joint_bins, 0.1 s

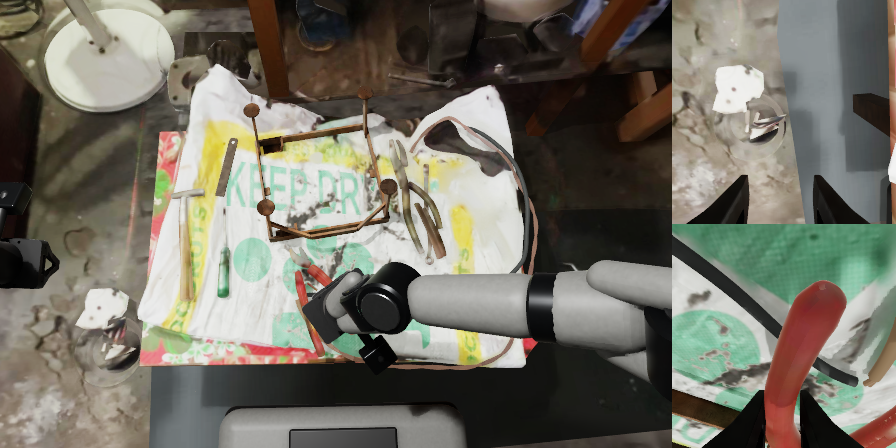R joints -56 23 -95 -94 -86 -27 -46, 353 7 70, 33 7 -94, -56 82 -14, 16. L joints -16 76 -23 -96 70 52 -4, 400 454 132, 27 -1 -96, -6 -100 0, 30. Camera 183 13 833, 37 -1 -93, -2 -100 0

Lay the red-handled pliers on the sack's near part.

133 113 127 137 141 144 115 0 128 128 128 128 128 128 128 84
